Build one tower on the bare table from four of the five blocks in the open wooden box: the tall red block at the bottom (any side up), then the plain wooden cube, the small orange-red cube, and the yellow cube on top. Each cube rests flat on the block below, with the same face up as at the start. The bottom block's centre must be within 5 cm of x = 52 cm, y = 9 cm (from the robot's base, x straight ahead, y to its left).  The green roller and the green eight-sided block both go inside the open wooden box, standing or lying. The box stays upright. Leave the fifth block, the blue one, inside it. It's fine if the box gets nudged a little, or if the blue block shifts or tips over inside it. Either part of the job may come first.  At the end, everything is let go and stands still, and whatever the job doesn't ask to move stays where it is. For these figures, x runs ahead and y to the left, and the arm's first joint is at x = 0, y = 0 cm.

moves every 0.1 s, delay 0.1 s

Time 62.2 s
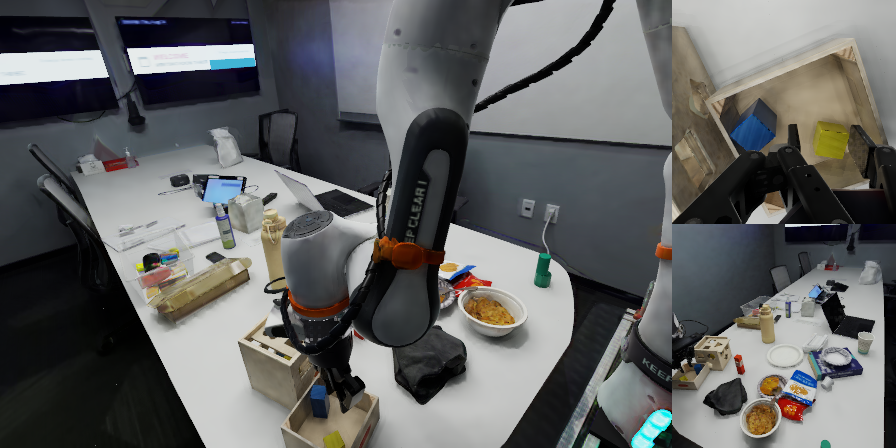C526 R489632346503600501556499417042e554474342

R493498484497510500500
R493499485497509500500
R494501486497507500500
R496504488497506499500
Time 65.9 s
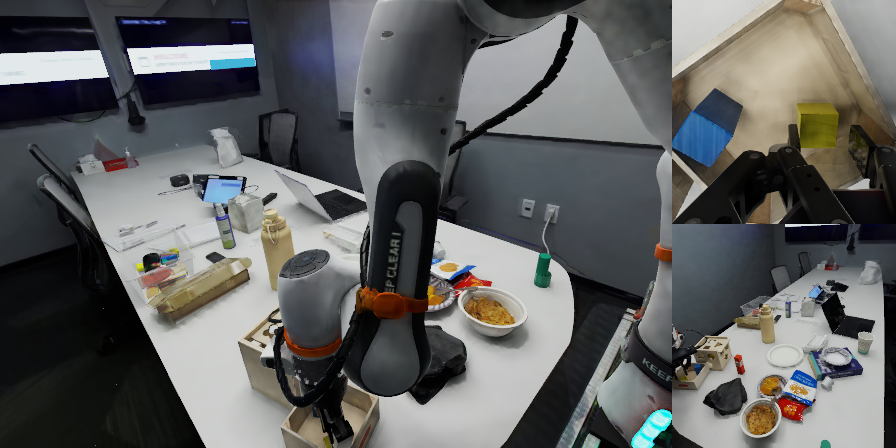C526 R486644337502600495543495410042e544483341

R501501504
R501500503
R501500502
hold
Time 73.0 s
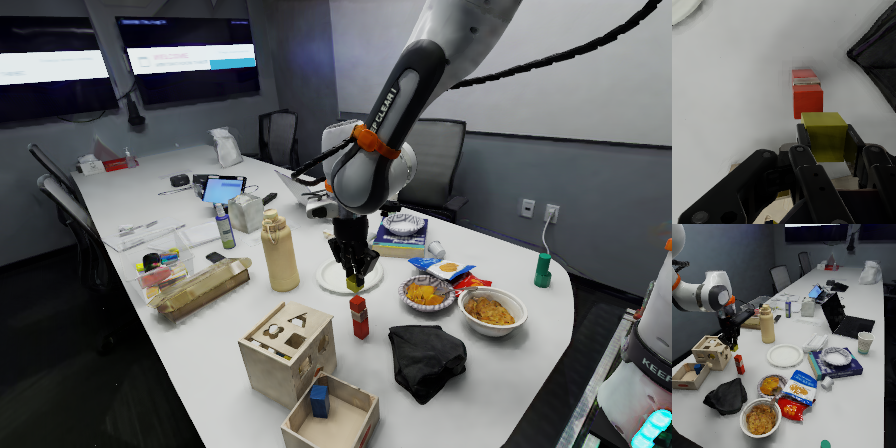C526 R502613407501600499569499427029e571469356

R501510505497496499490
R502508502498496499490
R503508501498497499490
R503508500498497500490
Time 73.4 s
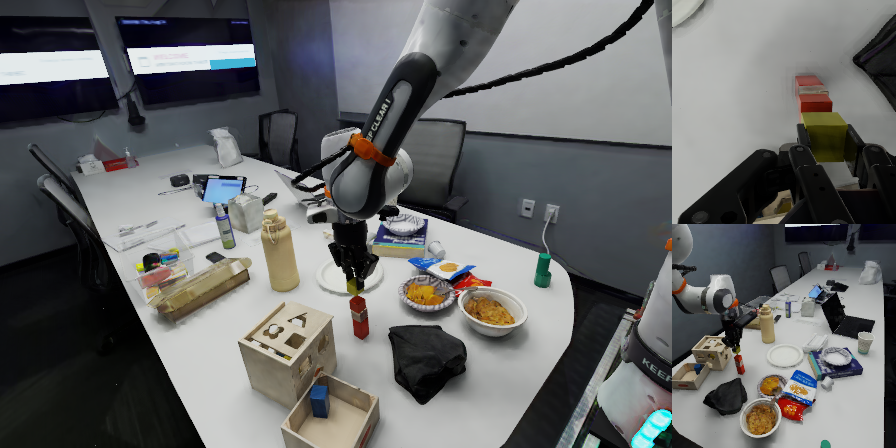C526 R502616408502600498569497428029e570471358

R502506501499497500490
R502506501499497500490
R501507501
R501505501
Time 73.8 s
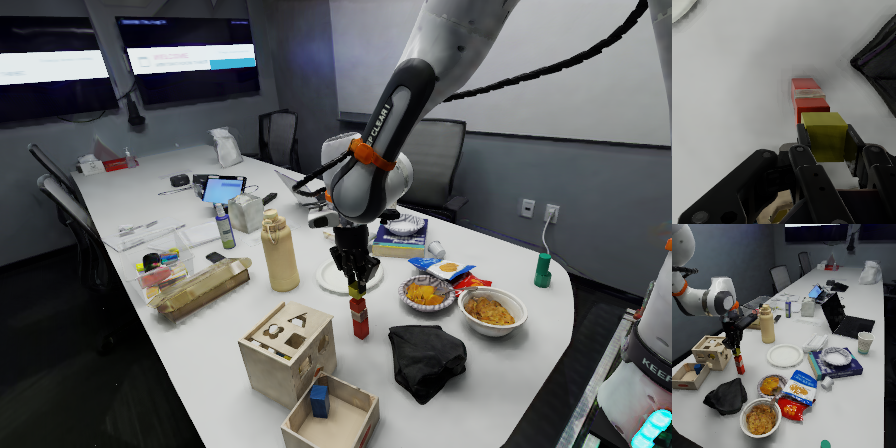C526 R502618407503600498569496428029e569472359

R500504502
R500501502
R499500502
hold
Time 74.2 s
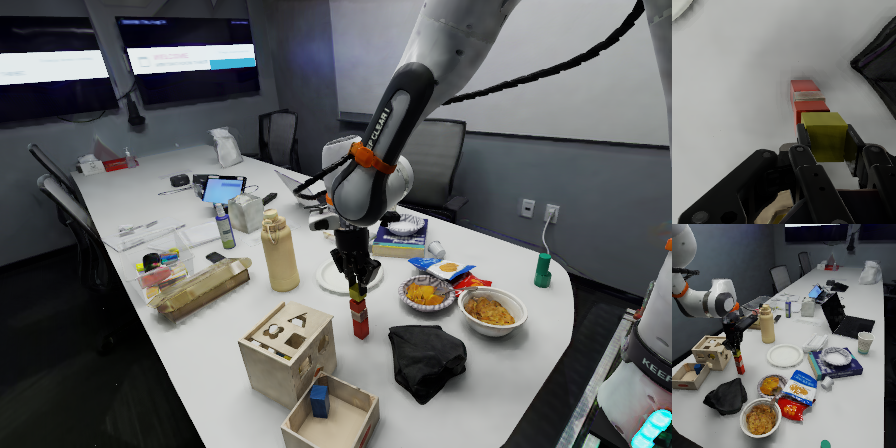C526 R503620408503600497570496428029e568472360

hold
hold
hold
hold
hold
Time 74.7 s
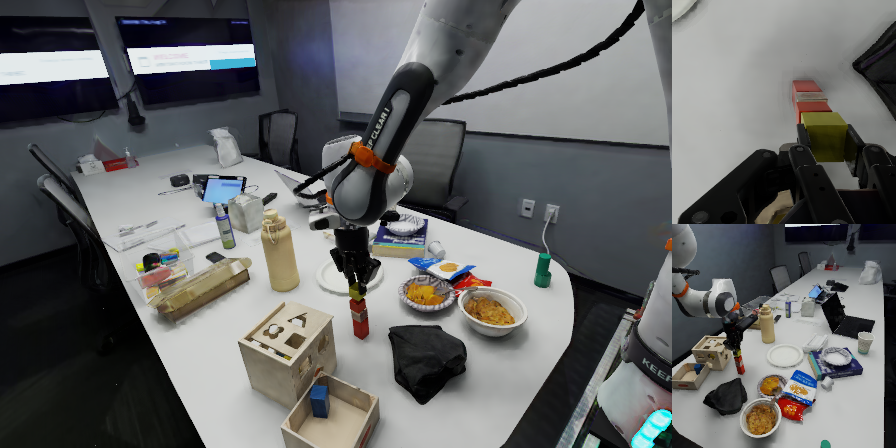C526 R503620408503600498571496430029e568472360

hold
R499500498
R499500498
R499500498
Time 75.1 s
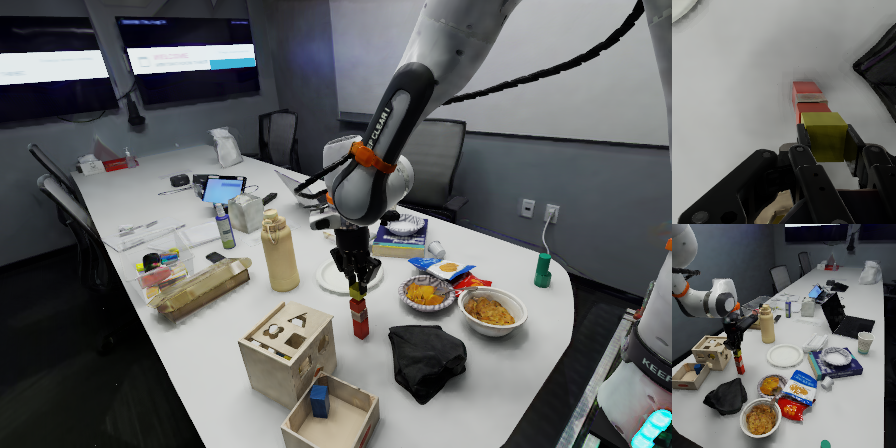C526 R503620408503600497571496430029e569472360

hold
hold
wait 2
R500502499
R499505499
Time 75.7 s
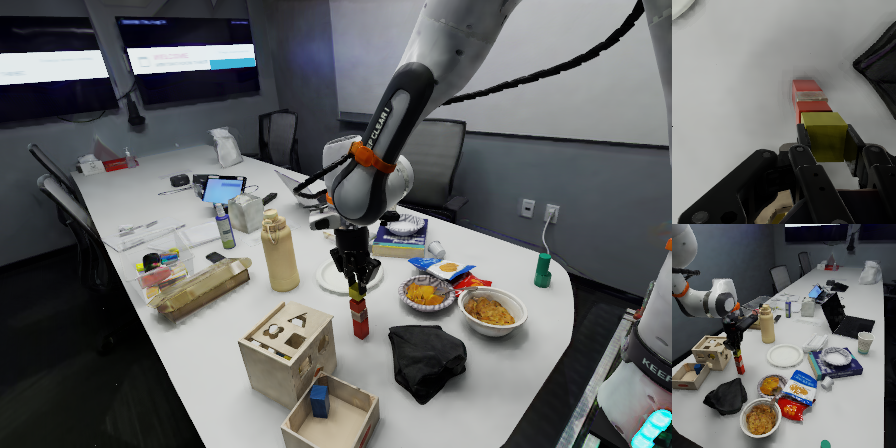C526 R502620408502600497571496430029e568473361

R499507500
R499508500
R499506500
R499504501
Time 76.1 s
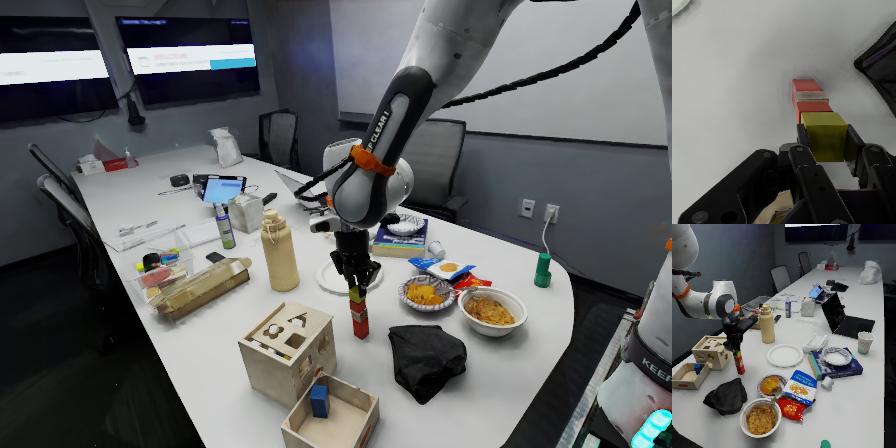C526 R502622407502600497571496430029e568473361

R500501501
hold
hold
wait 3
R500499501500500500520
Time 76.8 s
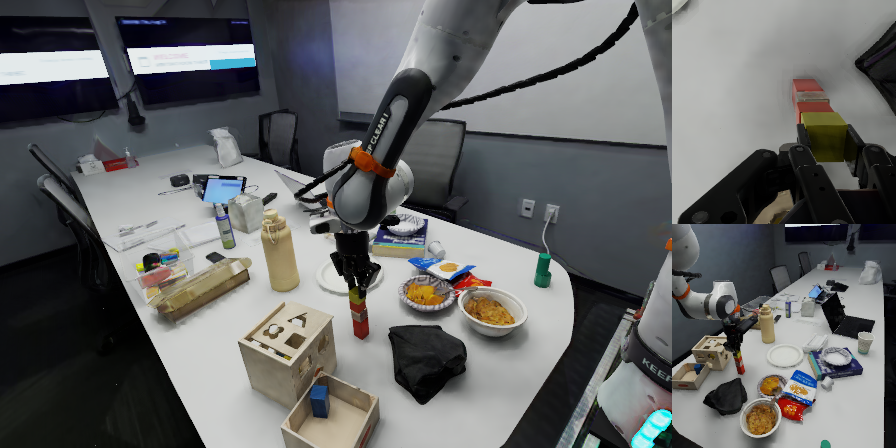C526 R502622407502600497571496430029e568474362

R500499501500500500520
R500500501500500500520
R501500501500500500513
R501500500500500500505
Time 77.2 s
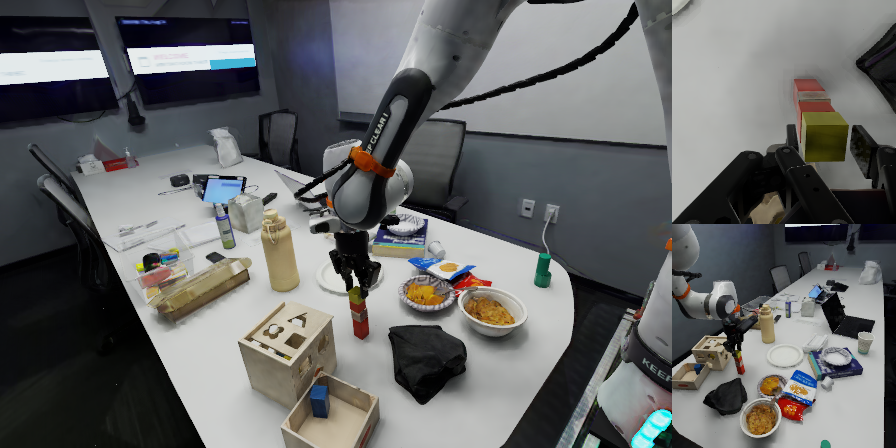C526 R502622408502600497571496430047e568474362

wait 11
R503493497
R506486495
R511473495500502500500
R515460495500504500500
R528461499500510499500
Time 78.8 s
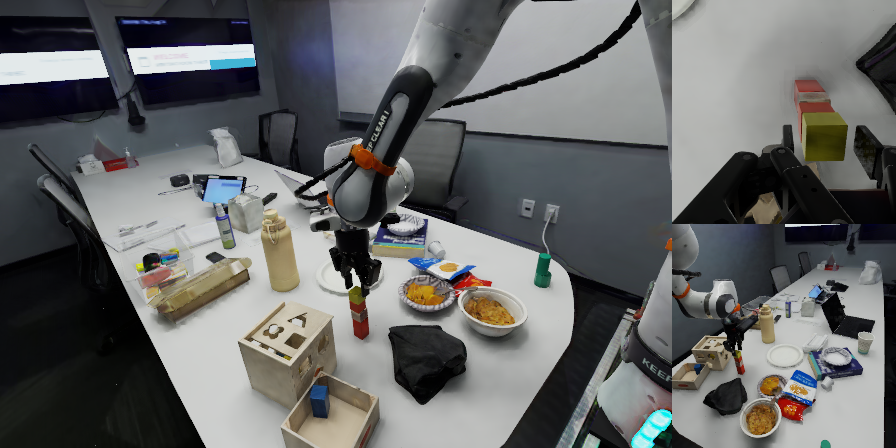C526 R502620408501600497570497429049e569472361

R541467503500515499500
R543476503499516498500
R548484504499518498500
R549488504499520498500
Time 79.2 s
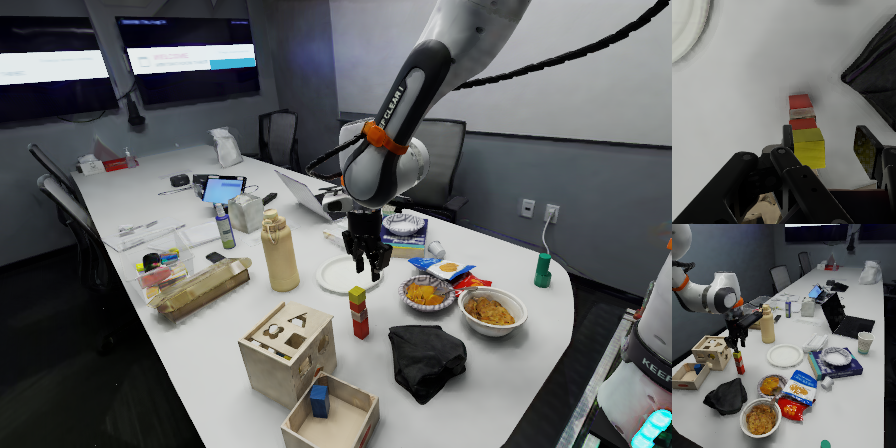C526 R512612413500600498560498420049e576467356

R544490503499519498500
R544491503500520498507
R544491504500521499507
R541492503500520500505
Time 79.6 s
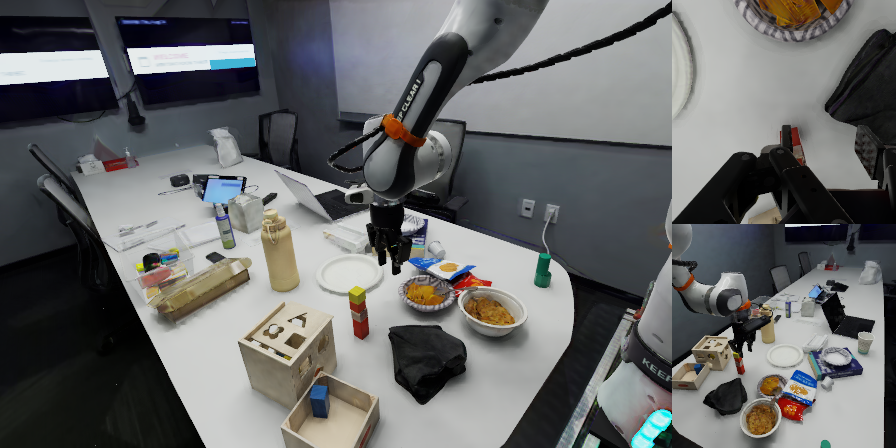C526 R524612416501600497547497412054e579465355

R543492504501520500500
R544492505501521500500
R541492504501520500500
R542493504501520500500
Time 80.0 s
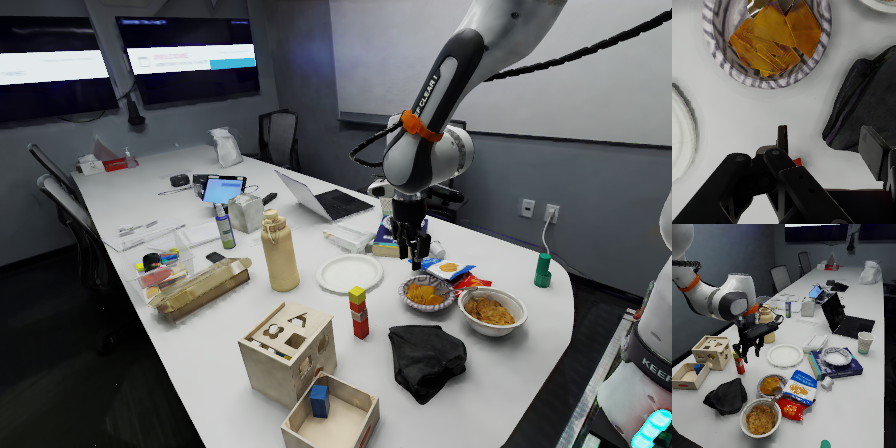C526 R539612419502600496528496404056e584463353

R543493505502521500500
R540493504502520501500
R541493505501520501500
R542494505501521501500
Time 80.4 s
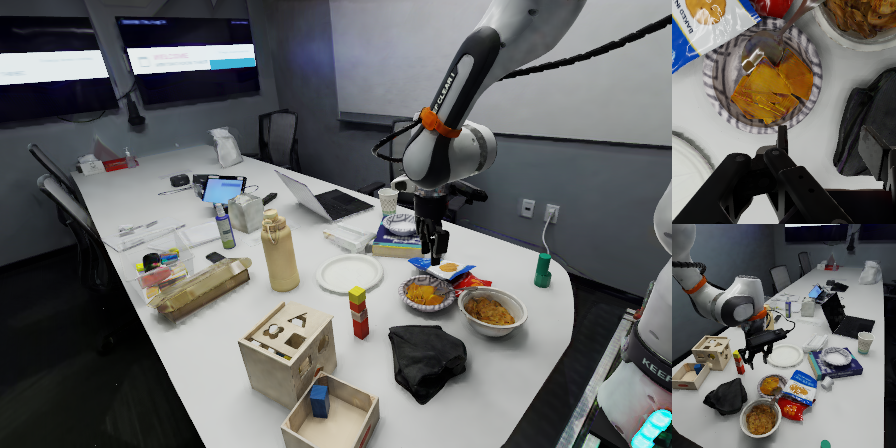C526 R552612423501600497510497401056e588462353

R539494505501520500500
R540494505501520500500
R540494506501521500500
R537494505502520501500
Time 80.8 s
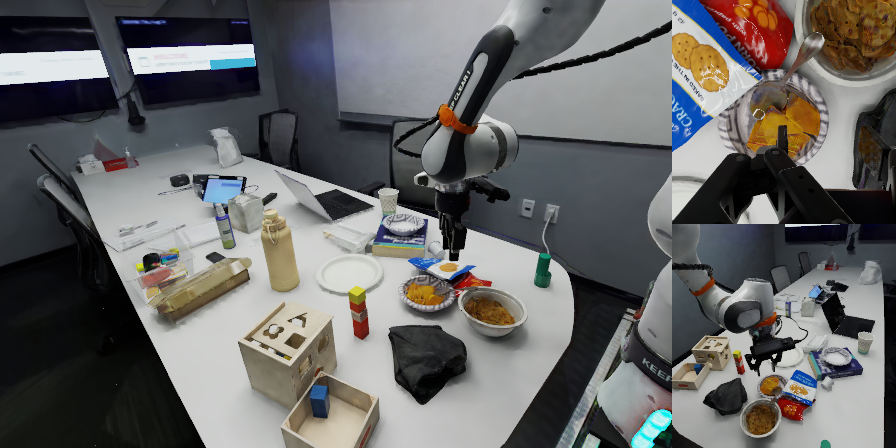C526 R564612426501600497494497400056e590462353

R539495506502520501500
R540496506501521501500
R538496505501520500500
R538496507501520500500
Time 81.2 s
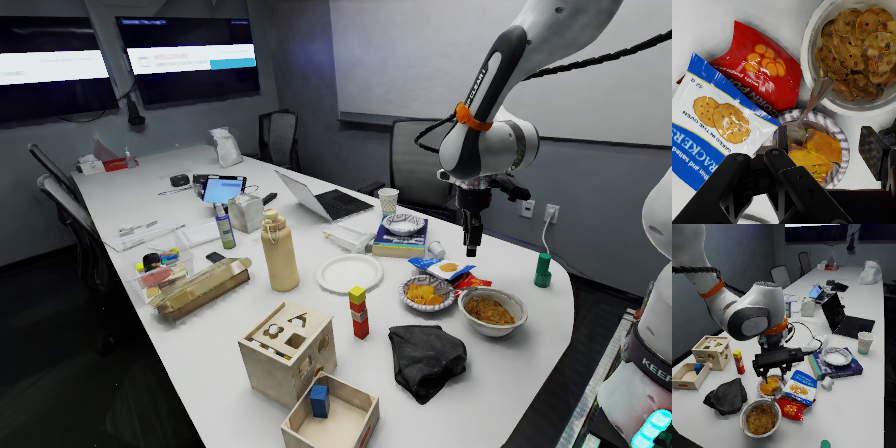C526 R577612429500600497476498403056e593461353

R539497507501521500500
R536498507501520501500
R538499508501520501500
R539501510501521500500
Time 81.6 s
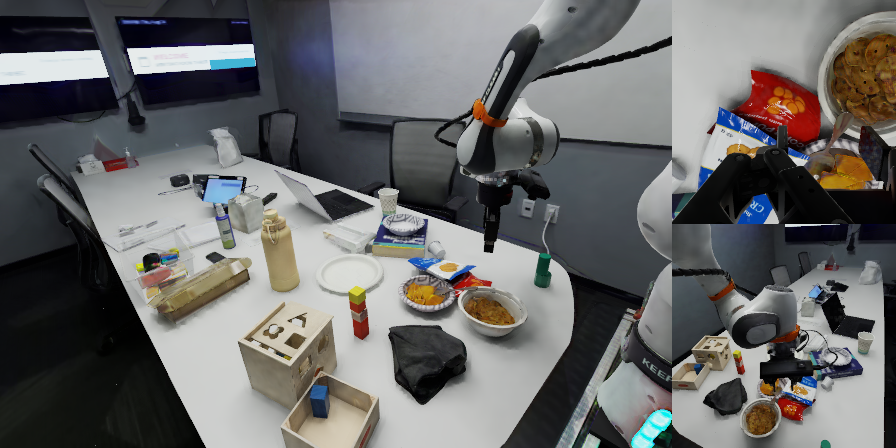C526 R591612432500600498457498410056e597462354

R536502510501520500500
R537504512501520500500
R538505515500521500500
R536506515500520500500
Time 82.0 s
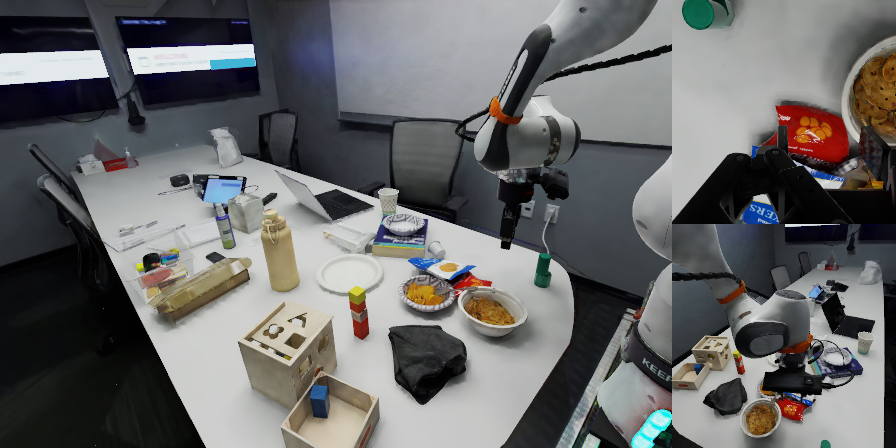C526 R602612433500600499443499418056e599462355

R538508517500520500500
R539509517500521500500
R536509517500520499500
R537511519500520499500
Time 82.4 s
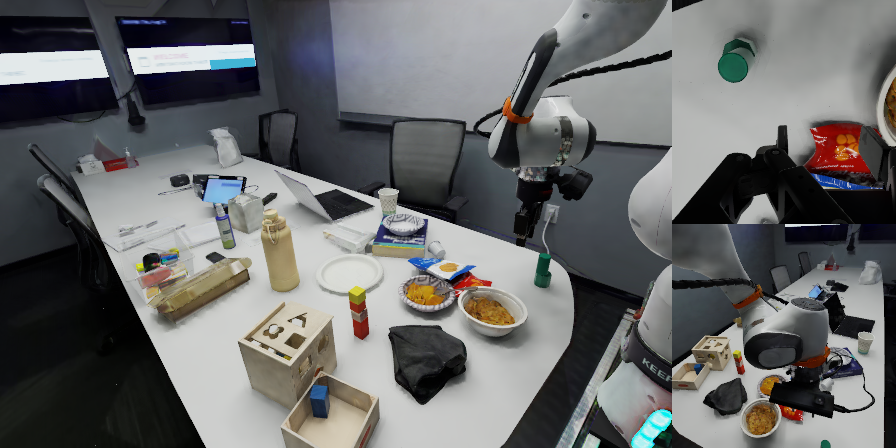C526 R617614437499600500427499432056e601464360

R537512520500520499500
R535513520500519500500
R525510517500514500500
R520512514500511500500
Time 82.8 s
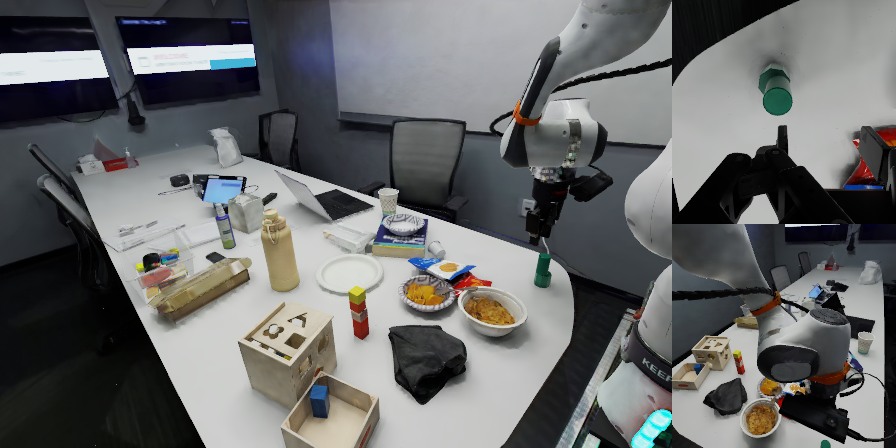C526 R628617441500600500417500445056e603467365

R516512512500509500500
R514512511500508500500
R513511510500507500500
R510510509500506500500
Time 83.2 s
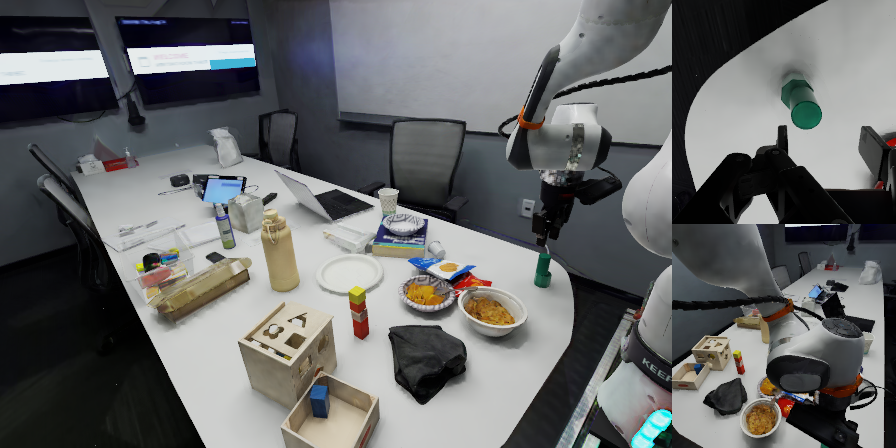C526 R633619442500600500414500450056e604469369

R507510508500504500500
R503510507500503500500
R501510506
R500511505
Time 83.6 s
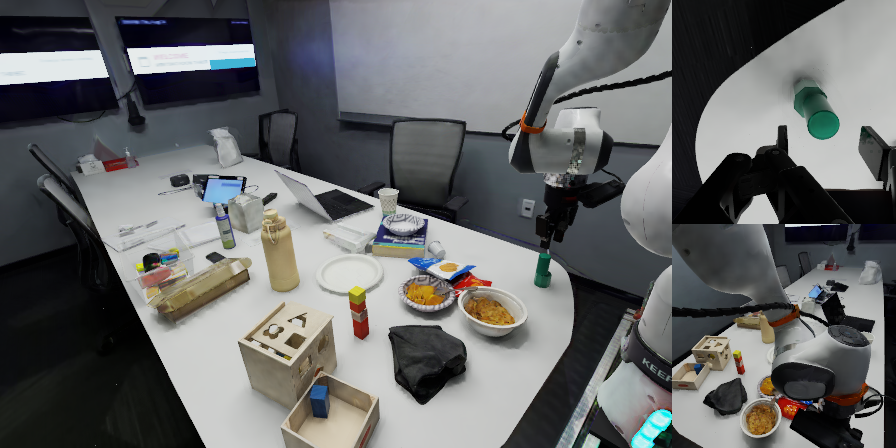C526 R636622443501600500412500452056e605471371

R500510505
R499507505
R498505506
R497502506
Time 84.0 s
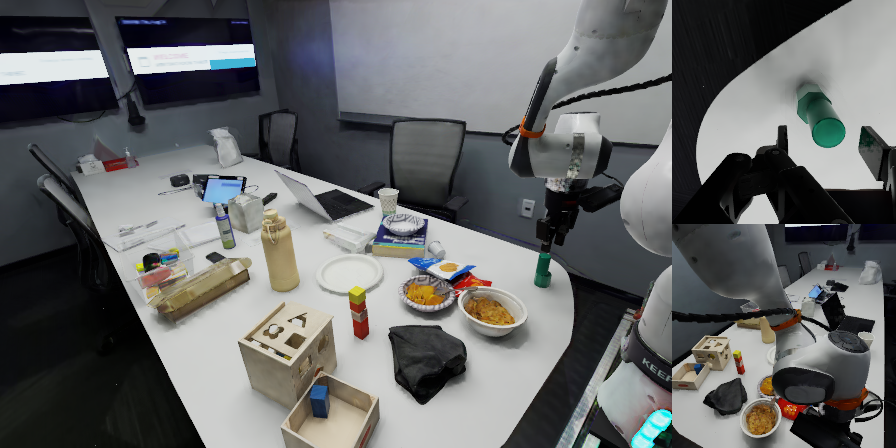C526 R637624442501600499412501453056e605472373

R496501506
R496501505
R497501505
R498501504
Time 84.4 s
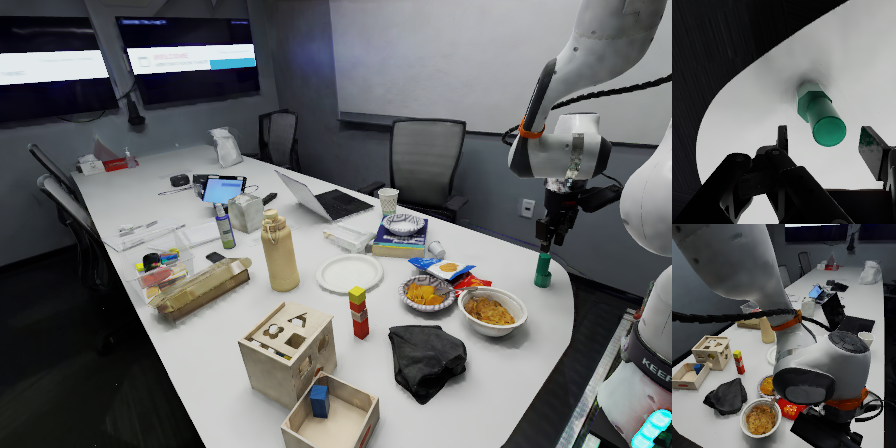C526 R637625443501600500412501453056e605473374

R499501503
hold
hold
hold
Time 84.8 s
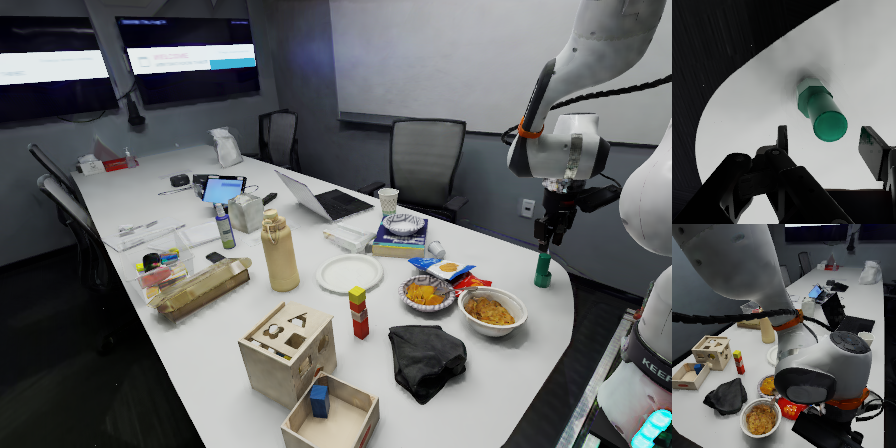C526 R636625444500600500411500453056e605473374

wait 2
R496503499
R492507499500501501500
R492513499
R495517499
R499518499
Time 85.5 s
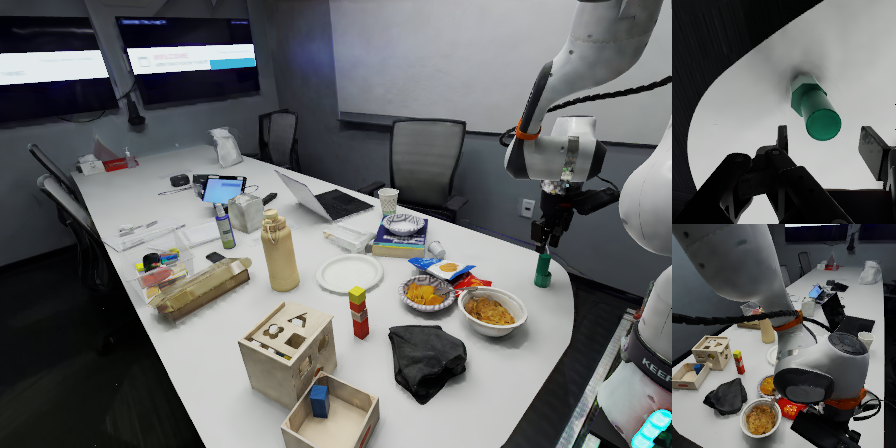C526 R634627444499600500411499454056e605474376

R501517500
R502514501
R501512502
R501508502
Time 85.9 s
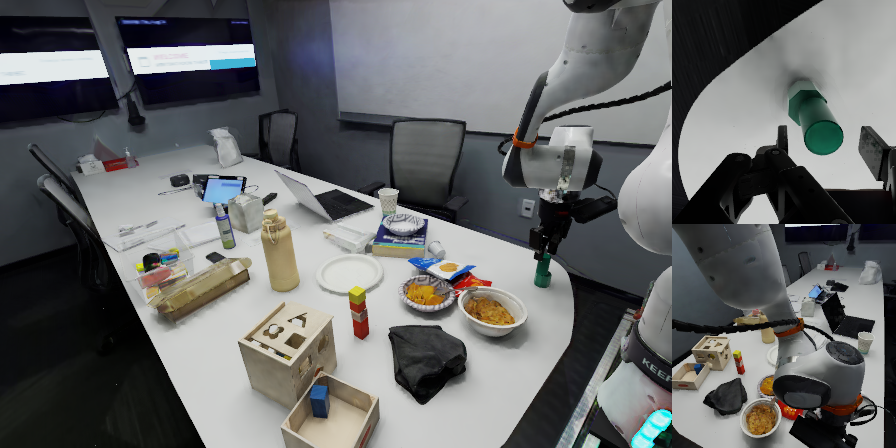C526 R634632443499600500411499454056e606477378

R500507501
R500507500
R500505500
R501504500
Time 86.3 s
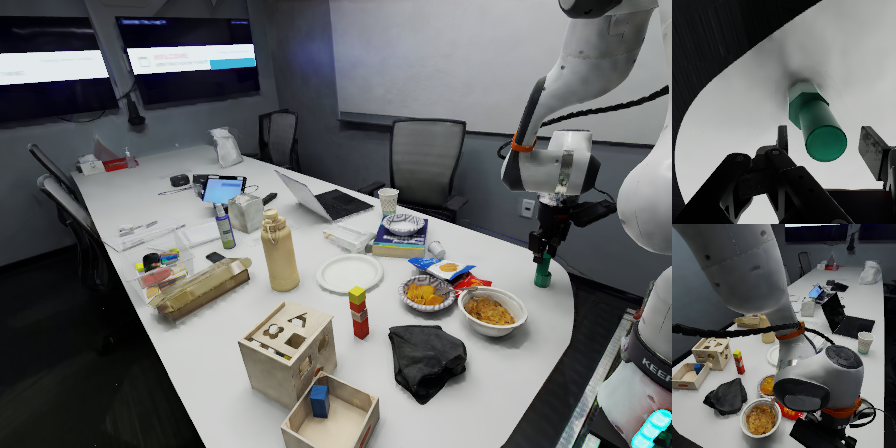C526 R634634443499600500411499454056e606478380

R501502501
hold
R501500501
R500499500
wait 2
R500499499500501499460
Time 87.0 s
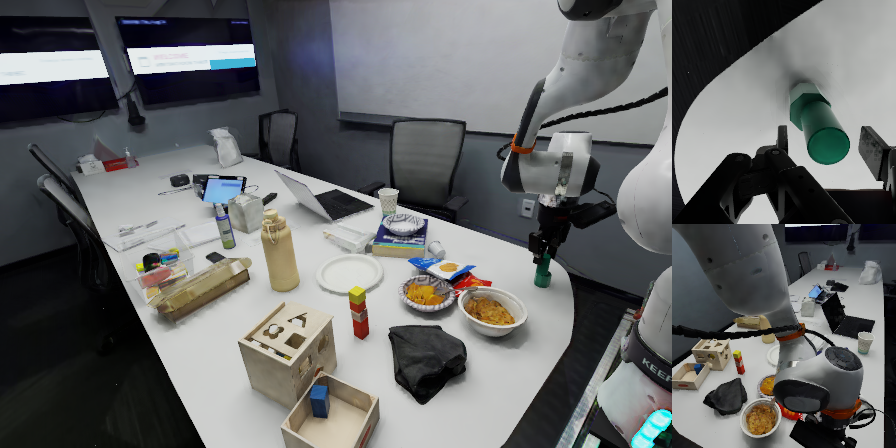C526 R634635444499600500411499454056e606479380

R500499499500501499460
R500500499500501500460
R500500498500501500460
R500500498500501500465
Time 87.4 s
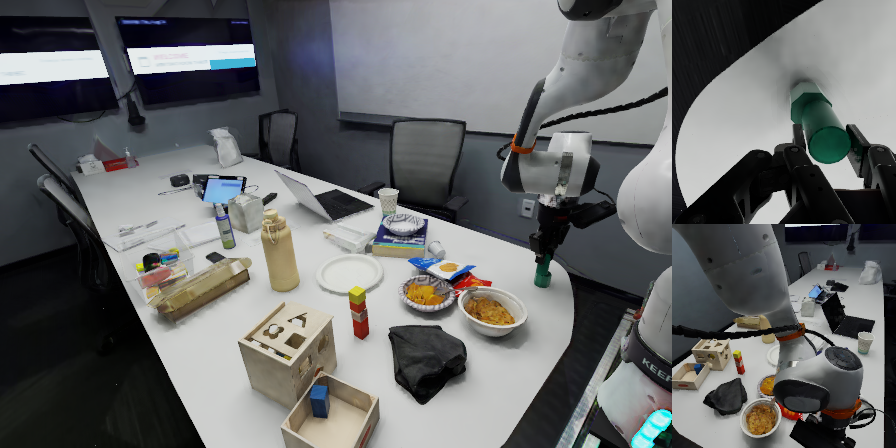C526 R634635444499600500411500454029e606479380

R499500498500500500472
R499500498500500500472
R499500498500500500472
hold
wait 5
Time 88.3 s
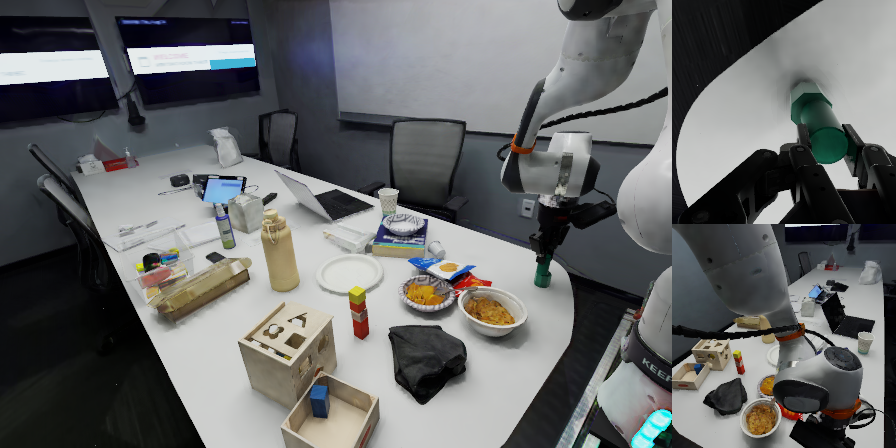C526 R634635443500600500411500454029e606478380

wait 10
R499494497
R499489494
R497476492
R496464493
R486460488500501499490
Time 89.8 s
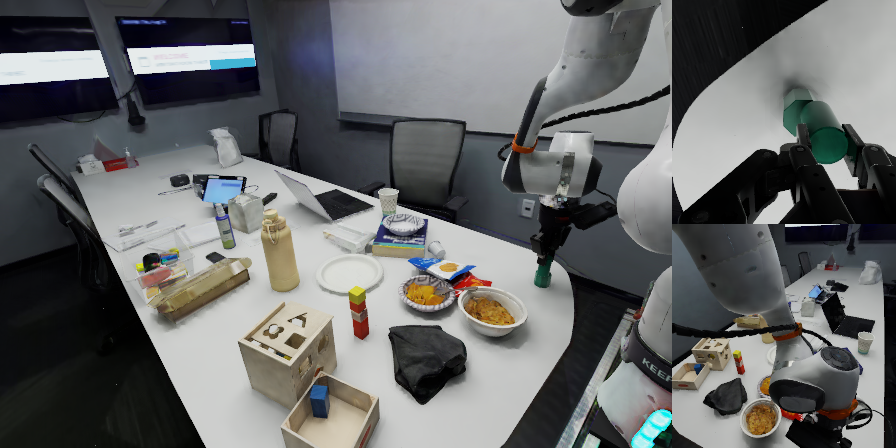C526 R633633441499600500411499454029e606477378

R476462480
R471468476499502500490
R467474472499503500490
R466479470
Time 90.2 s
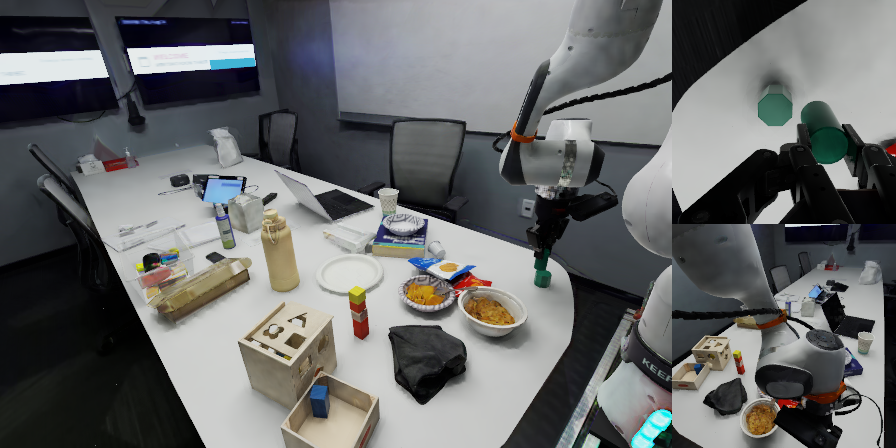C526 R625625435500600500410500456029e602469369

R466481470
R466483472501503499490
R466484474502503499490
R466484475503503499490
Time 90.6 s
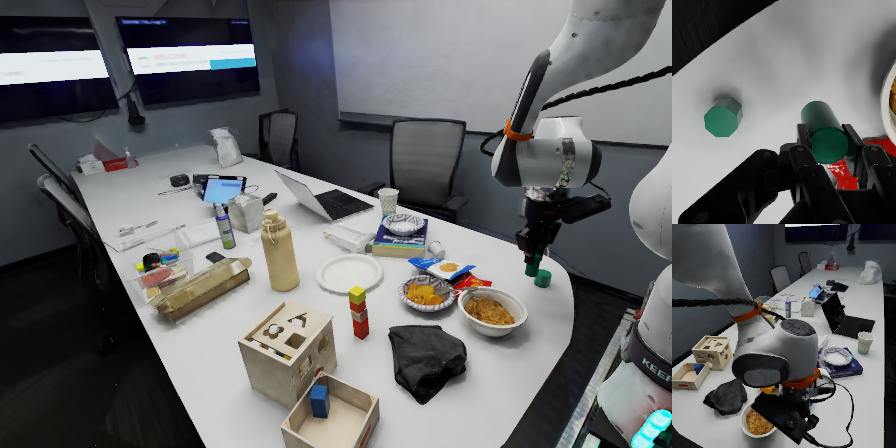C526 R614623426499600498410498457029e599465362

R478486484503502499490
R477487485503502499490
R475487485503503499490
R470488482503503499490
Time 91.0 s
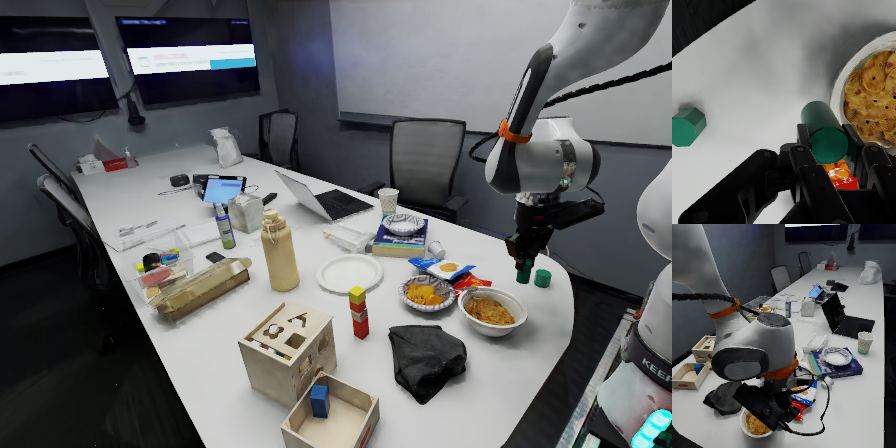C526 R604621417500600497409499459029e598462355

R476489488503502500490
R474489487503502500490
R472489486503503500490
R467489483504503500490
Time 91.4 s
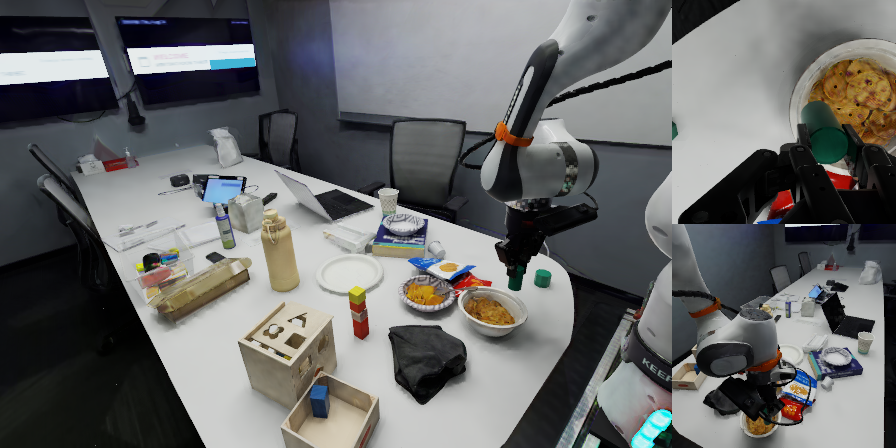C526 R596620411500600497408499461029e597460351

R473490489504502500490
R471490487504502500490
R468490487503503500490
R463490484503503501490
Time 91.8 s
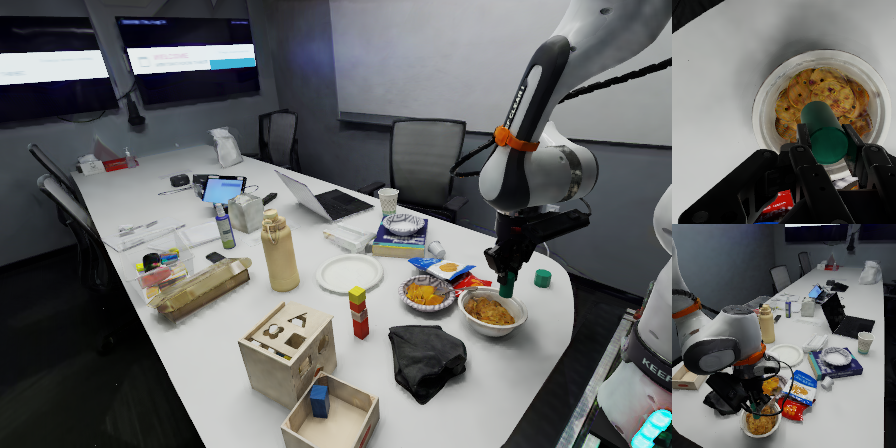C526 R588620405501600498407500462029e597459346

R470491490503502501490
R469491489503502501490
R467492488503503501490
R461492485503503501490
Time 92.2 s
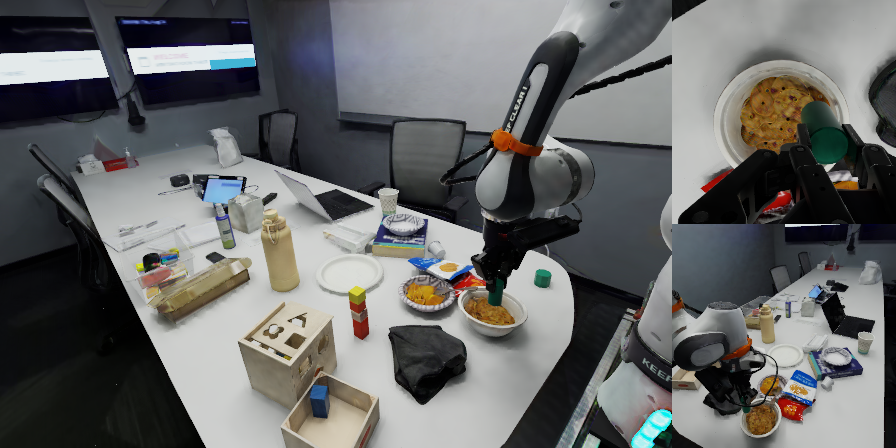C526 R577619397501600498407500464029e596458342

R468492489503502501490
R467492489503502501490
R466492488503503501490
R460492485503503501490
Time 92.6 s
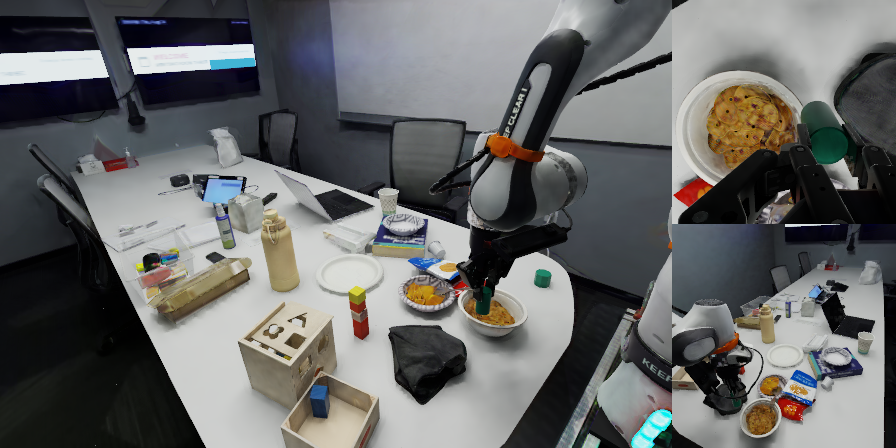C526 R568619391500600498406500466029e594457340

R467493490503502501490
R466493489503502501490
R464493488503503501490
R459493485503503501490
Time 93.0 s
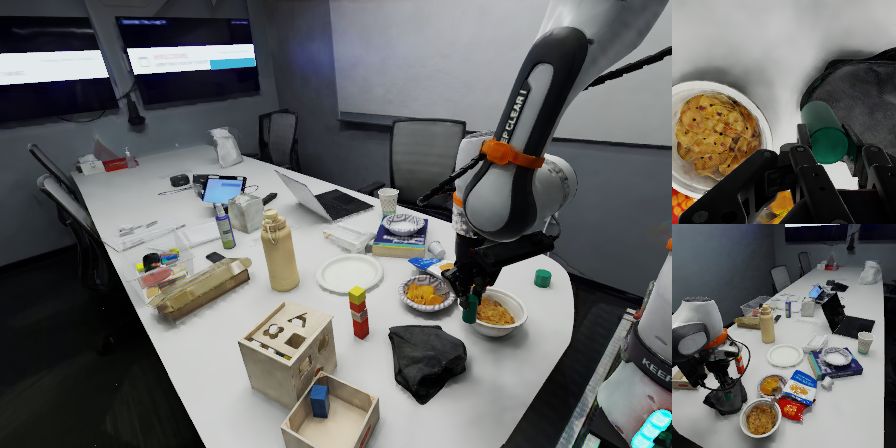C526 R558618385501600498405500468029e592457338

R466494490503502501490
R463494490502502501490
R461494490502502501490
R454494487502503501490
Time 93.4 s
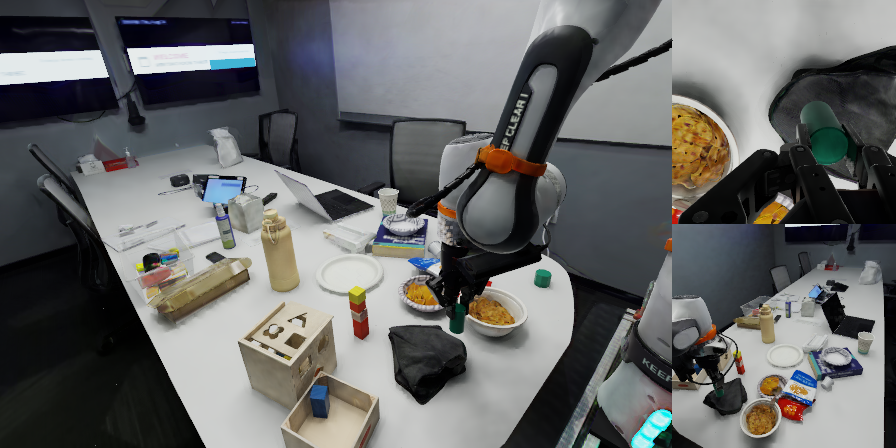C526 R550618379501600499405500469029e591457336

R461495492
R459496491
R458497490
R453499486500503499490
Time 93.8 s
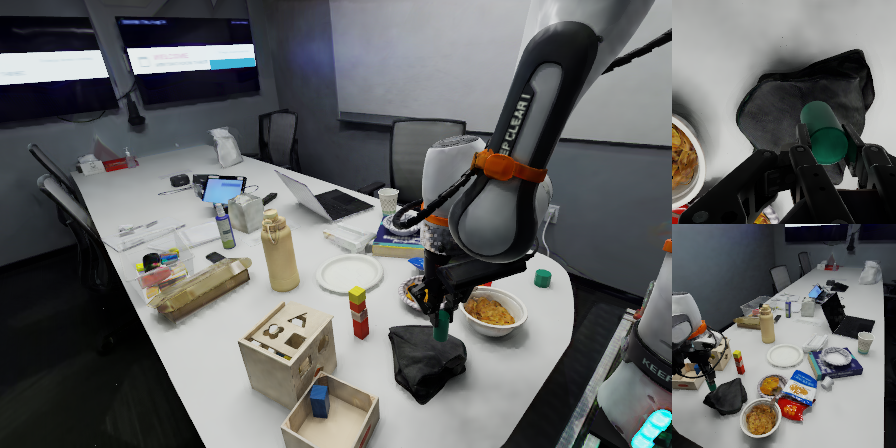C526 R539617373499600501404499470029e588457334

R460500490
R459501489
R457501488499503498490
R452501485500503498490
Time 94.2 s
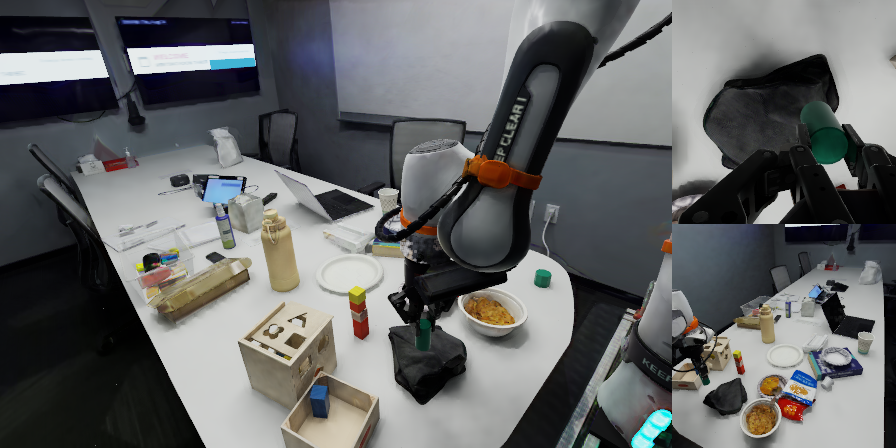C526 R530617368499600501404499472029e585458334

R460501489
R459502488
R457502488499502498490
R452502486499503498490
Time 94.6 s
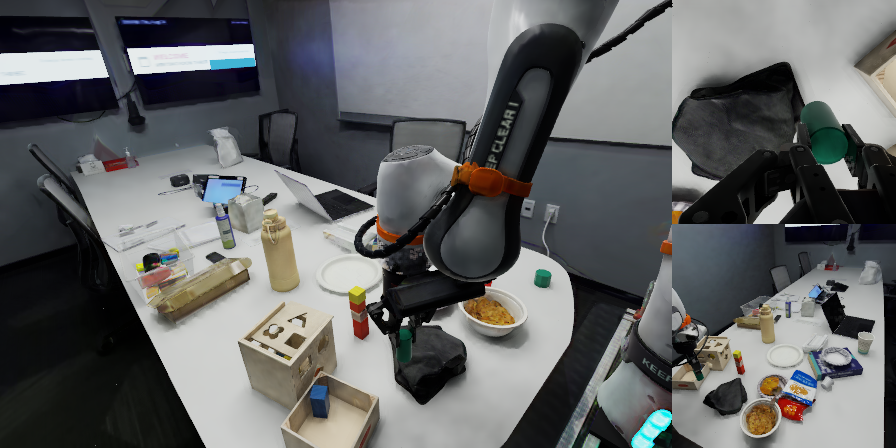C526 R520617362498600501404499473029e581459335

R460502490500503498490
R458503489500503498490
R456504488500503498490
R451504486500503498490
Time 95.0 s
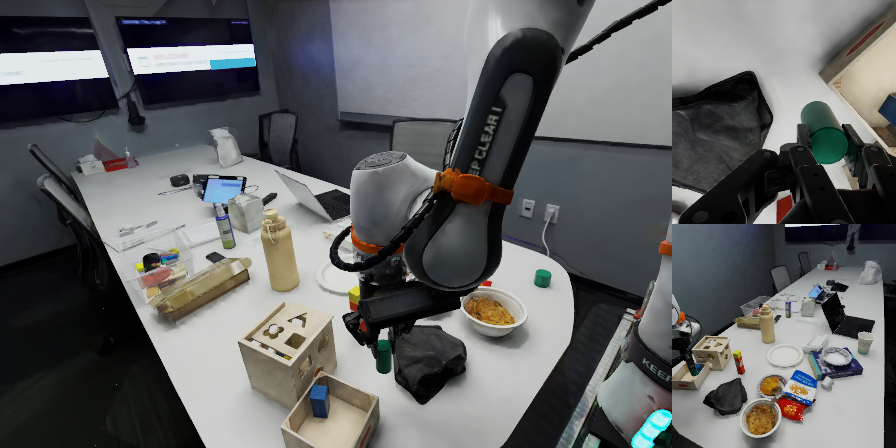C526 R508617356498600501403498476029e575461337

R459504490500502498490
R458505490500502497490
R456506490501502497490
R451507488501503497490
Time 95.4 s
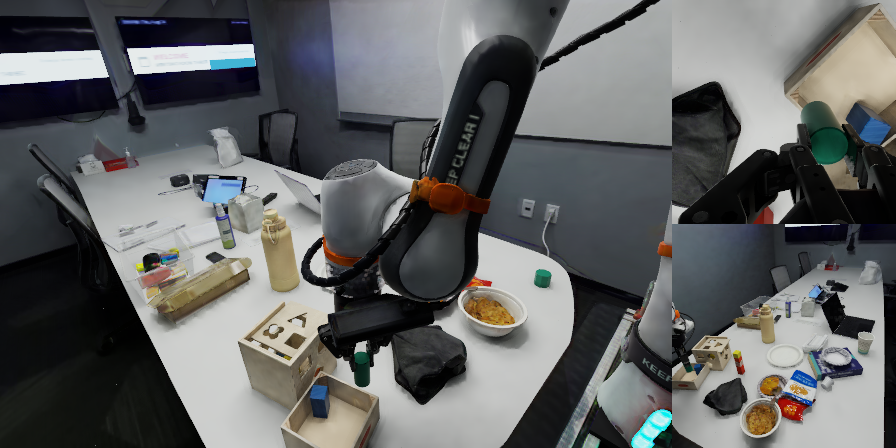C526 R499617352498600500403498477029e571463337

R459506491501502498490
R458510493501502498490
R456514495501502498490
R451517494501502497490
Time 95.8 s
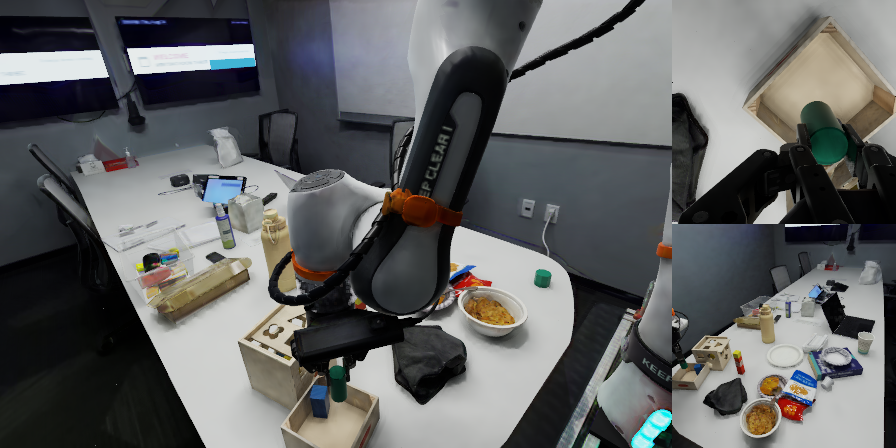C526 R488619345498600500402498478029e563467338

R460515498502501497490
R472527503502501497490
R483537508502501497490
R489540510502501498490
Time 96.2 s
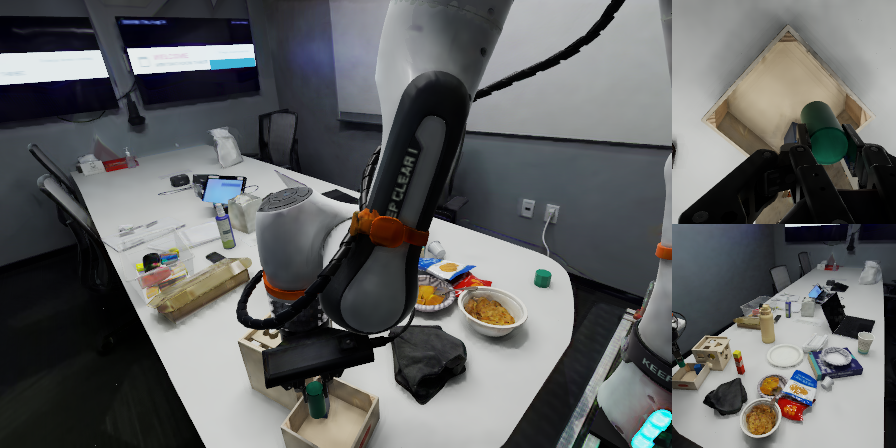C526 R480623342499600499402499478029e557471339

R489540510
R488536509
R487531508
R487522508
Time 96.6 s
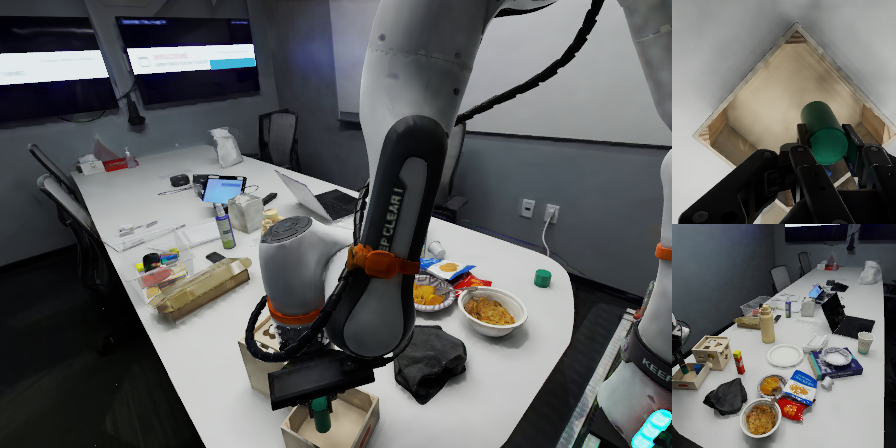C526 R481635343501600499402501478029e549477341

R487518508503501501490
R488515509503501501490
R489514509503501501490
R490514509
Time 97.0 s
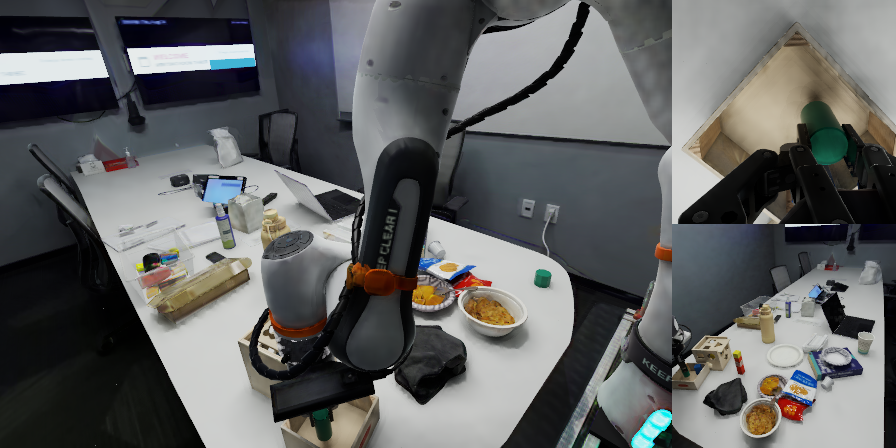C526 R481639343501600499402501479029e546480342

R490514509
R490515508
R490513508
R489511508
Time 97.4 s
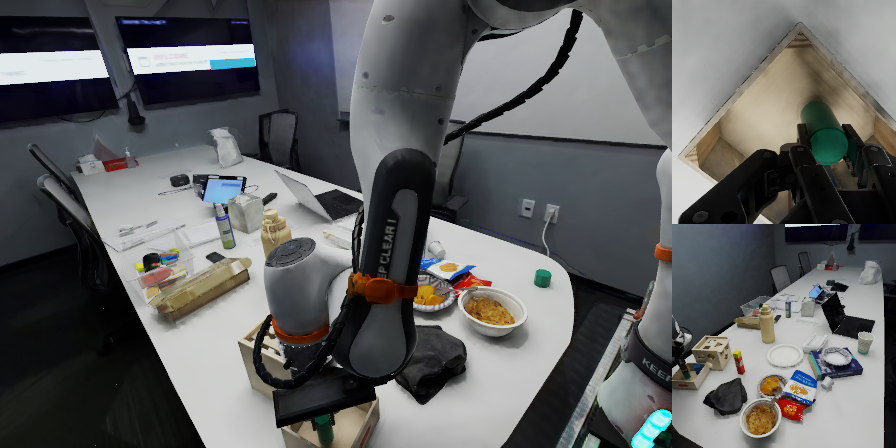C526 R482641343501600499402501479029e545482342

R489508509
R488505509
R489504509
R489504509
